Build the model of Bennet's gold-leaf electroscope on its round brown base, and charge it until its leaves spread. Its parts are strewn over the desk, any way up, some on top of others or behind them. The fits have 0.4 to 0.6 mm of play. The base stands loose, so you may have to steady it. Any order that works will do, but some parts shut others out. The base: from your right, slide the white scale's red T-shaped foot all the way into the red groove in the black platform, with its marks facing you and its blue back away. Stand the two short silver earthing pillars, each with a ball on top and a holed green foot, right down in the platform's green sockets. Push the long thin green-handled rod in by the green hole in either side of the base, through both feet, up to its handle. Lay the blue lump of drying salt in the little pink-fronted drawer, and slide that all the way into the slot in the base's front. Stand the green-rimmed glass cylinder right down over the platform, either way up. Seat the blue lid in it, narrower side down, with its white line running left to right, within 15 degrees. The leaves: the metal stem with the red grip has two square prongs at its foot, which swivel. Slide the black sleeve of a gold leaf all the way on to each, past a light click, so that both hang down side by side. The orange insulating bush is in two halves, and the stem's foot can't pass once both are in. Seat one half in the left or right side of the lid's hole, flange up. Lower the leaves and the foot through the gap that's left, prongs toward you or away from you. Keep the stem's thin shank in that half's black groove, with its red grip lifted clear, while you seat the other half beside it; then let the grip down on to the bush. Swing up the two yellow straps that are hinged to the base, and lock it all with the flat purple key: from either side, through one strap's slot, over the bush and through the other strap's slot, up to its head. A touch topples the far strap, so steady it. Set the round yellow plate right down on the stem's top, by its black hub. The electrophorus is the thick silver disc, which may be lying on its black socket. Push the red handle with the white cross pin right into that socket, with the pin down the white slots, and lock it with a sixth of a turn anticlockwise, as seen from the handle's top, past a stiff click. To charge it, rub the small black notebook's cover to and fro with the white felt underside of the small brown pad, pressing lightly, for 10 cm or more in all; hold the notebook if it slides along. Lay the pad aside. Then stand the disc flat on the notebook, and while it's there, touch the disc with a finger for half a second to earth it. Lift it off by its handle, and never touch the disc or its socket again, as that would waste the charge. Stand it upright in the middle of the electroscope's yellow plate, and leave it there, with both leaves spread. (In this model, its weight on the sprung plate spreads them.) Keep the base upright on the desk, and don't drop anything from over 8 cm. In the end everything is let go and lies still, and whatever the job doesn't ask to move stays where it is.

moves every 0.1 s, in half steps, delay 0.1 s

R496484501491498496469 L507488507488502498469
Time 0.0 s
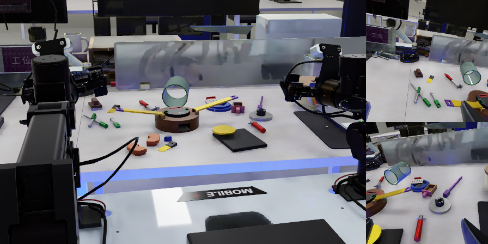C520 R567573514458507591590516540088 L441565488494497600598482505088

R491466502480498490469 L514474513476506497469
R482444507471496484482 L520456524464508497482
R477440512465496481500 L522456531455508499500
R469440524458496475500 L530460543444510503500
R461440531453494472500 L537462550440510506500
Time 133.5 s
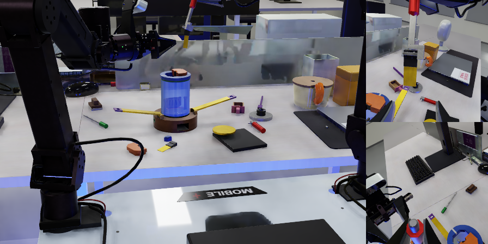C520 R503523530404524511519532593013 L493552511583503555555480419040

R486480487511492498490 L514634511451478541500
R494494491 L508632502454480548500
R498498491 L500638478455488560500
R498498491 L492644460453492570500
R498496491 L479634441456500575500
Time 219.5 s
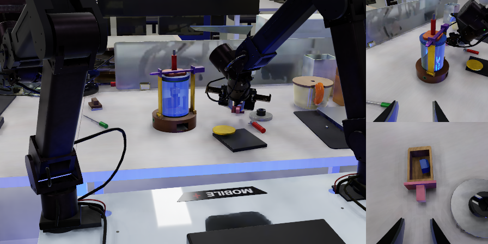C520 R538604556509568573598507481026 L450565498564522573575500434033

R507484506513496486500
R505488507507502495500
R505492505505502497500
R503492505
R503492505
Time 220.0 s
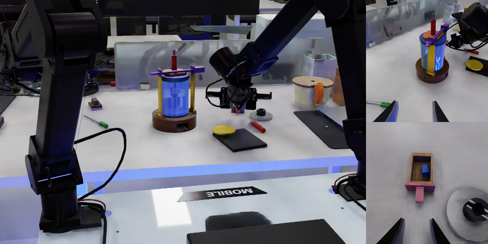C520 R539602556511562577599500486026 L450565498564522573575500434033

R503494505
R501494504
R500496502
hold
hold
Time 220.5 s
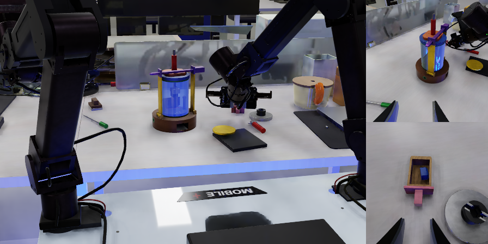C520 R539602556512561578599499486026 L450565498564522573575500434033

hold
R500506508502502500506
R501512516502502500506
R501522525500504500500
R503526525
R502524521
R500516512498500502500
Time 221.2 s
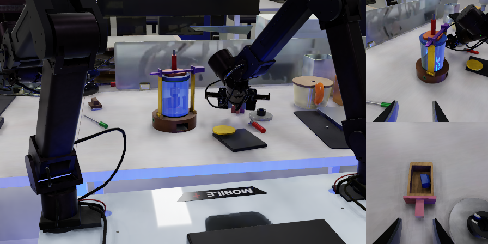C520 R539604561514560579599499484031 L450565498564522573575500434033

R500516510
R500516510
R500520510
R498518508
R498516510
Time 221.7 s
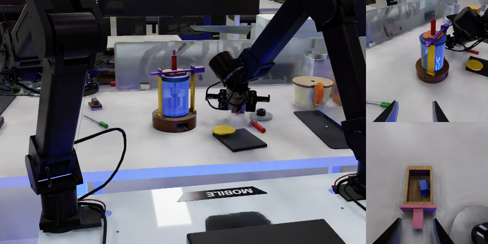C520 R540606564514560579599500483031 L450565498564522573575500434033

R500516510
R499514506
R498512502
R496510499
R496510499
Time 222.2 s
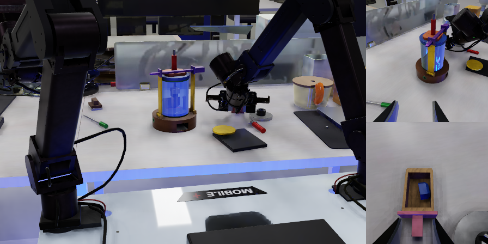C520 R540607565514560579599500483031 L450565498564522573575500434033

R498510498
R498508498
R498506498
R500506498
R500504498
hold
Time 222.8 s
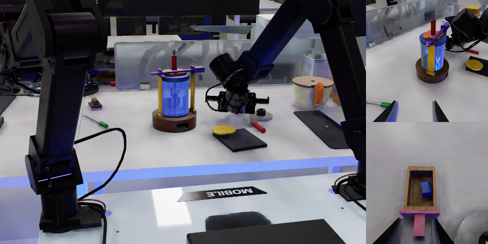C520 R539608565513561578599500484031 L450565498564522573575500434033

hold
R500502500500500500469
R500502500500502500469
R500500500500502500483
R502500500500500500491
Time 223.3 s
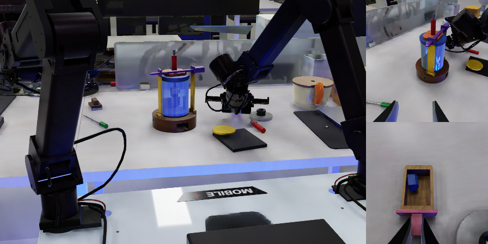C520 R540608565513561578599500484010 L450565498564522573575500434033

R502500500500500500491
R500500500500500500491
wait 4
R500492500
R500484500
R496460489
R489434482502496500491
R472428445504488501491
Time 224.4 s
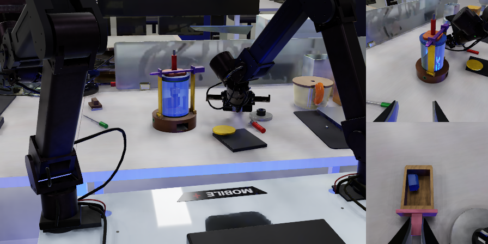C520 R540605564513562578599499484010 L450565498564522573575500434033

R457440412502482500491
R455456381500476498491
R464462374500476500491
R477466371502476500491
R484470368502474500491
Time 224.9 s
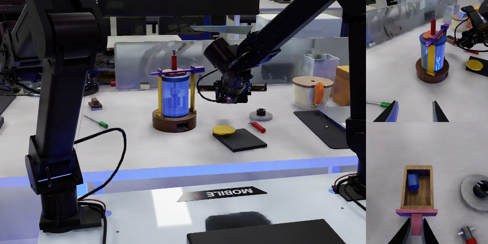C520 R530593540498561579600500503010 L450565498564522573575500434033

R496478369502472498491
R504484370502470498491
R483510405504476499491
R453532439504480501491
R422558474504484503491
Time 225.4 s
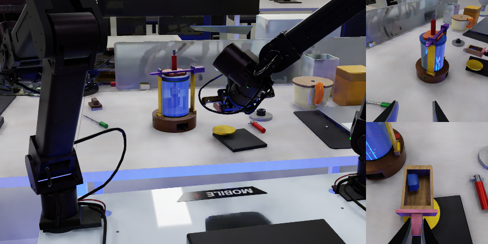C520 R525591511479561577596499527010 L450565498564522573575500434033

R402570490503484505491
R409560506503488505491
R422542513503490507491
R451516519503494507491
R473502521
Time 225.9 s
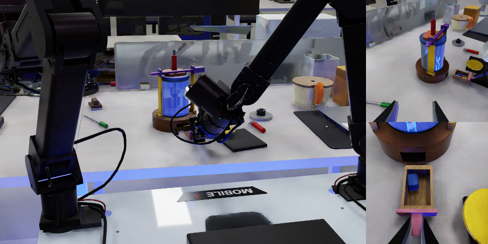C520 R508607510471560574593499537010 L450565498564522573575500434033

R487492516
R491494506
R494496501
R494496501
R494496501
R494496501
R496496499
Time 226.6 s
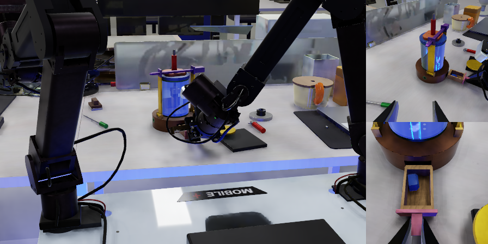C520 R506607513470560575593500537010 L450565498564522573575500434033

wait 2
R500500502
R499498504498498498491
R500498502
hold
R504502503
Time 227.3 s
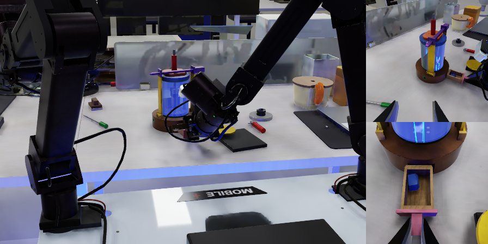C520 R505606513469560574592500538010 L450565498564522573575500434033

R501502504
R498500508
R498502508
R498500512
R497500514
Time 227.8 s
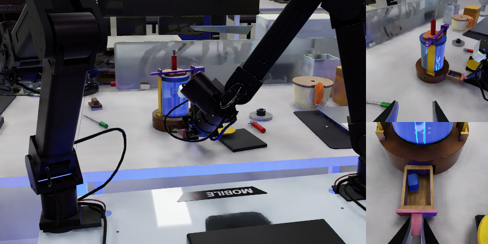C520 R504606514469560574592499539010 L450565498564522573575500434033

R500500500
R500500500500500500491
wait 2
R504500501500504500491
R506500501500508500491
R507500504500508500491
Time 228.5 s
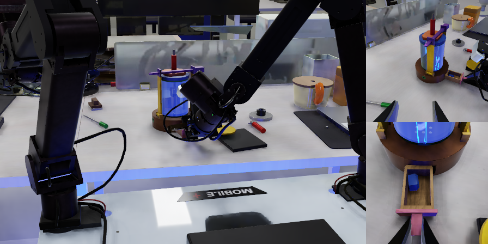C520 R504607514469561573592499539010 L450565498564522573575500434033

R505500503502506500491
R505500503
R505500503
hold
hold
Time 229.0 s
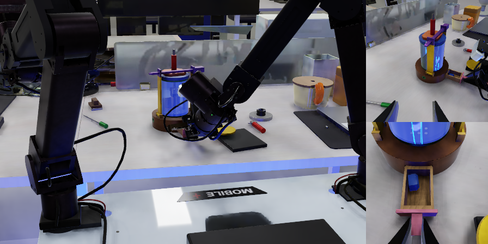C520 R505606514471561574593499537010 L450565498564522573575500434033

hold
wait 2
R500500502
R499500504
R499500506
R496498507
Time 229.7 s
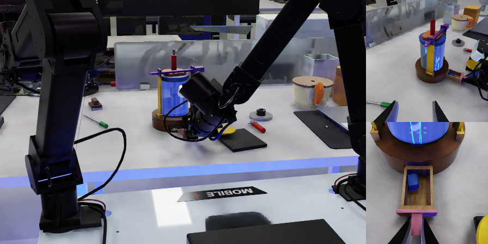C520 R505607515471561574593500536010 L450565498564522573575500434033

R494498511
R493498515
R495498513
R493498513
R493498515
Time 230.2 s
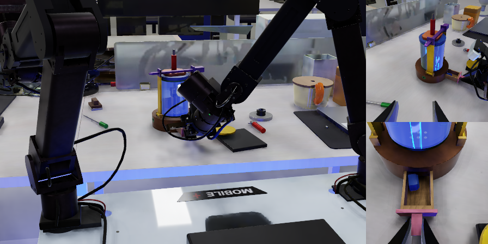C520 R504607516471560574593500536010 L450565498564522573575500434033

R496498511
R497498505
hold
hold
hold
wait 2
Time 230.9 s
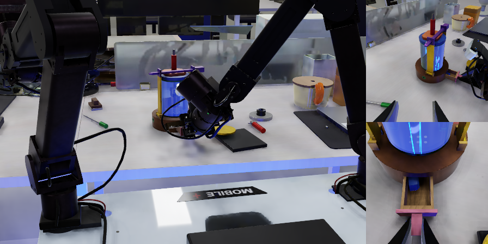C520 R503607518471560574593500536010 L450565498564522573575500434033

hold
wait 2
R497500505500500500514
R496500511500500500507
R496500511
R494502509
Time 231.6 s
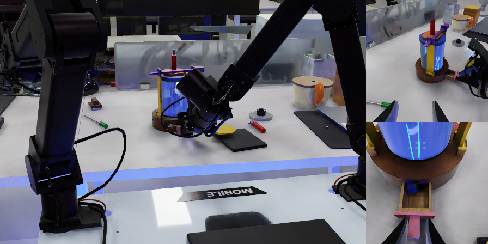C520 R503606520472560575593499536018 L450565498564522573575500434033

R492502511
R490502508
R490504508
R490504508
R493504507
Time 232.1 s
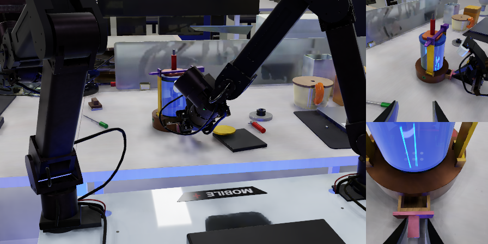C520 R502606523473560575594499535017 L450565498564522573575500434033

R490502508
R490502508
R490502508
R493504507
R490504508
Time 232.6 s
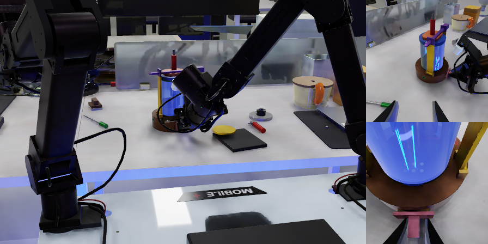C520 R501606526473560575594499535017 L450565498564522573575500434033

R490504508
R500500500500500500500
R500500500
hold
hold
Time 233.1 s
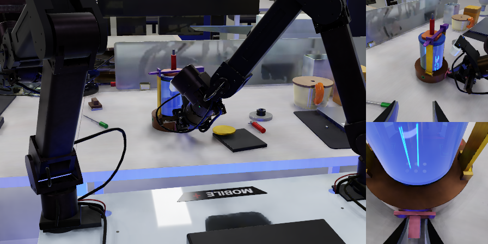C520 R500606527472561574593498536016 L450565498564522573575500434033

R502496492 L496520520486490499500
R504492482 L492538537472480498500
R515476464498498500500 L485572566451460498500
R523464448492494498500 L479594583439446500500
R524460470480482496500 L474608587436430503500
R525468499471472492500 L473606582441422508500
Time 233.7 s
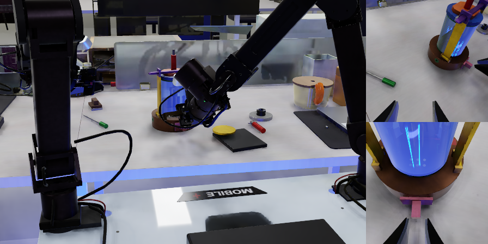C520 R502601521471562573592499538016 L450580510547547575588481457033

R534460521460452496500 L476590569457422512500
R538444522455438501500 L479574555468424516500
R540444537459430512500 L487558546483420521500
R538458544463426519500 L494550542494416527500
R528482551472432527500 L502532529512414531500
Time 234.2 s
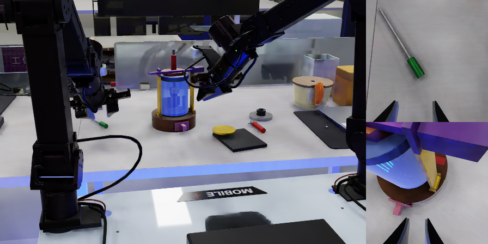C520 R512588532449576539574516566016 L450602524498574568598488516033

R520496553481442535500 L508512520528416534500
R499532557489450543500 L512492511535432530500
R483554564496452548500 L509482504534448525500
R479556553501462545500 L500482500523468515500
R482540537504470540500 L492486498513484509500
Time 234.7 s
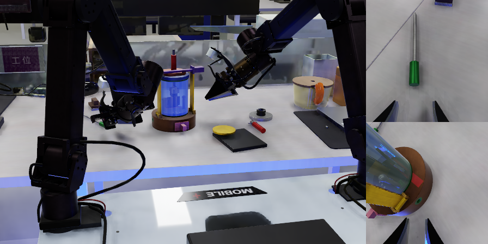C520 R516596550422561508539540583016 L455606528451558565581501559033

R485510515505482527500 L490488500505492503500
R486494497501488515500 L492490500504494503500
R490484488500492510500 L492492498504496503500
R493488486496492507500 L490494498501496504500
R493492486496494507500 L492494498
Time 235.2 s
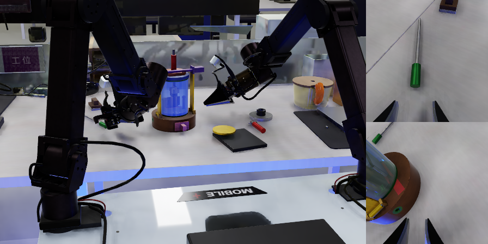C520 R515600555414552504528541587016 L455605528448555565578500562033

R493492486497494505500 L496494499
R496494489497496504500
R498498491
R499498496
hold
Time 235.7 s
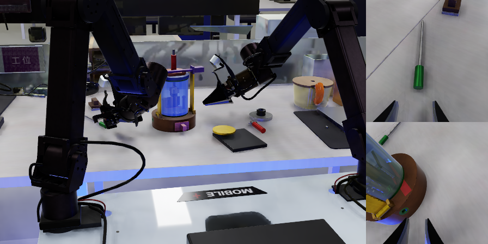C520 R514599554413549501525542587016 L454605528447554565578501563033

hold
hold
hold
L494506509
L489510516
L485518523
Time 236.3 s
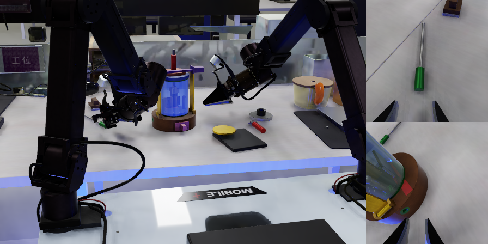C520 R514599553413550501525543587016 L453605529446554565577501564033

L489520524
L491520523
L499514516500506498500
L500512512500506498500
L500514512
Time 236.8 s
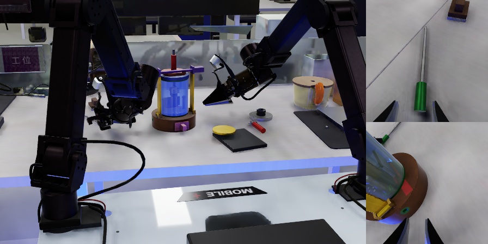C520 R514599553413549501525543587016 L449607533445553565577501564033

L498518512
L498516510
L500512512
L500512512
L502510509
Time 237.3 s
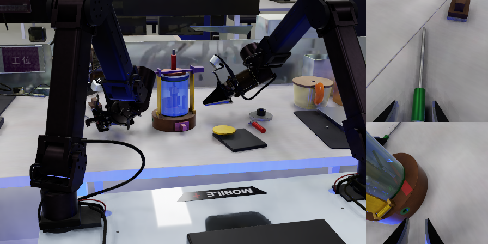C520 R514599554413549501525543587016 L448609535446553565577501564033

L505508505
L505506505
L505506503
L505506503
L505506503
L505504503
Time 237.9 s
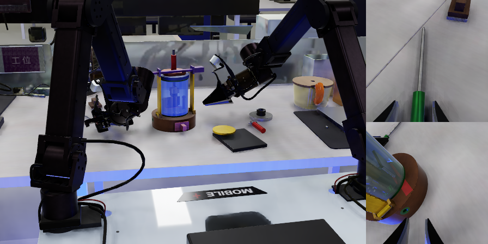C520 R514599554413549501525543587016 L447610535446553565577500563033

L504502501
hold
hold
L500502500500500500466
L500500500500500500466
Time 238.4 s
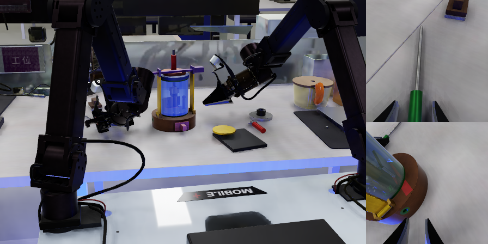C520 R514599554413549501525543587016 L448610536447554565578500563027

L500500500500500500480
L500500500500500500489
L500500500500500500489
L500500500500500500489
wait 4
R491508496500500500484 L500492500
R481516492500500500484 L500484500
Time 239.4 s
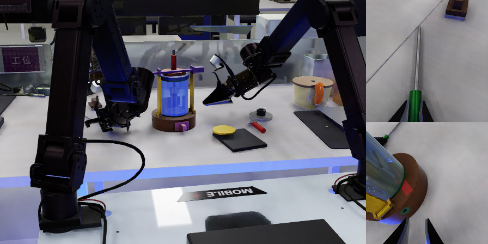C520 R513599553413549501525543587011 L448610536447554566578500563012

R476522489500500500495 L495460497492504500490
R479528492 L491440494487508503490
R490526498 L477440475460530508490
R498518502 L462454456434550513490
R501514504 L460458425420568512490
